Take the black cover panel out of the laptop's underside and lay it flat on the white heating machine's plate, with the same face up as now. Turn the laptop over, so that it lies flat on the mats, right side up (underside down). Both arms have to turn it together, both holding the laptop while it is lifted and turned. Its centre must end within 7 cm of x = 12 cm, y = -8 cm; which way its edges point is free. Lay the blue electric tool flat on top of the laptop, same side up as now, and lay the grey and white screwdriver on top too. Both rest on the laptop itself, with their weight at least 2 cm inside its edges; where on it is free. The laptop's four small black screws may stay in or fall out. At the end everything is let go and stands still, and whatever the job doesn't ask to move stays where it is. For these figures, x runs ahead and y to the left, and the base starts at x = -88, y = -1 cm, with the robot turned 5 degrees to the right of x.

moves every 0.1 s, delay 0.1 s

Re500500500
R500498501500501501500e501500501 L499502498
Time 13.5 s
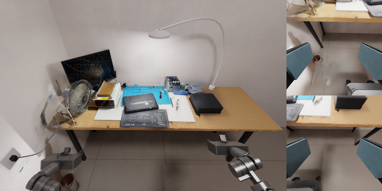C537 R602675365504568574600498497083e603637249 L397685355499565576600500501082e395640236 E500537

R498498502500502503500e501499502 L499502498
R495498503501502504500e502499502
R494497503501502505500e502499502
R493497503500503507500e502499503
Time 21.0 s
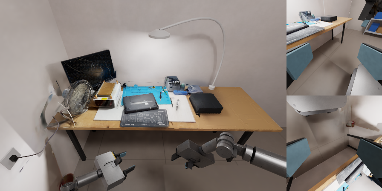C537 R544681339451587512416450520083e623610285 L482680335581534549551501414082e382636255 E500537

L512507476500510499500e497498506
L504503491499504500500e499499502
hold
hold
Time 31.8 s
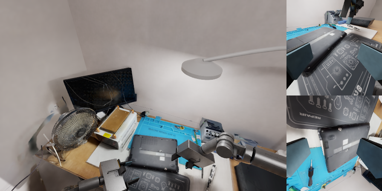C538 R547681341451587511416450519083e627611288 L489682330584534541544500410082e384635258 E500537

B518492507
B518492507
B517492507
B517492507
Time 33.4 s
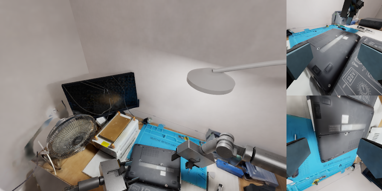C537 R545681342451587512416450521083e624611288 L487682332585534540543500410082e381636262 E500537

B518493507
B518493508
B518493508
B518493507
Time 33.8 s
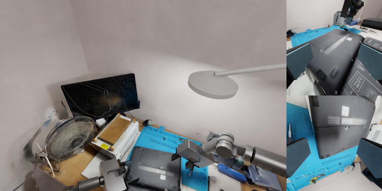C537 R546676343451587511416450519083e626606289 L488677332584534541544500410082e383630260 E500537

B514495505
B509497503
B505499502
hold
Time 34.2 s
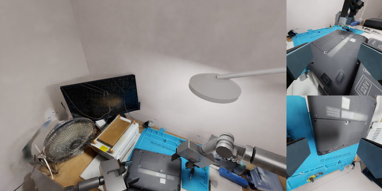C537 R551683340451587511416450519083e630613287 L492684329584534541544500410082e388637257 E499540

hold
E457614
E457614
E482571
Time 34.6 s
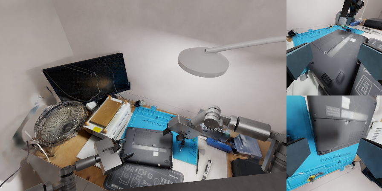C546 R541674346450587507414450512083e625604300 L484675330581534549552500414082e387629249 E494549

E499519
hold
hold
R501506500500500500470 L500505500500499500460
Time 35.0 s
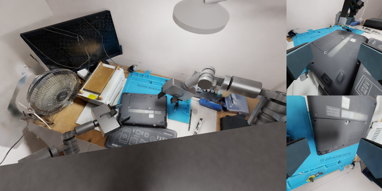C561 R533676341450587505414450508083e619606299 L476677323578534552556500417082e383630237 E491560

R503511500500500500470 L501509500501499500460
R504512500500499500484 L501510499500500499460
R503512500500499500495 L502509498500500499473
R503511500 L500509499500499500485
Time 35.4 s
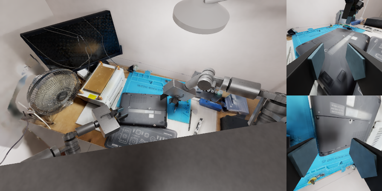C561 R534680342450586505414450507054e619606299 L476680323578533553556501417029e386631236 E491560

R503509500 L501508498500499500494
R503508500 L501507499
R502508500 L501506499
R502507500 L500505499
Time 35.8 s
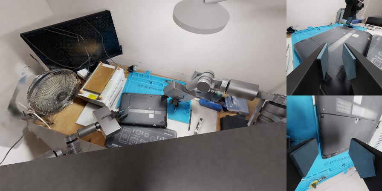C561 R535684342450587505414450507053e618607298 L476683323577533554557501418024e389632235 E491560

R502505500 L500504500
R500504500 L500503500
R499505500
R499505499 L500501500
